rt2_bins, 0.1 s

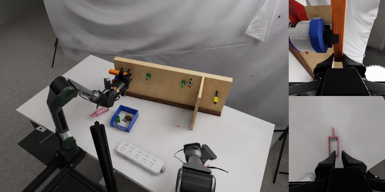R 217 -281 66, 23 -15 -96, -55 -84 0, 19. L 442 241 234, 100 5 -2, 2 -1 100, 22. Camera -314 -331 1018, 60 38 -70, 53 -85 0

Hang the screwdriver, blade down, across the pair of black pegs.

0 128 128 128 128 128 128 209 131 129 128 128 128 128 255
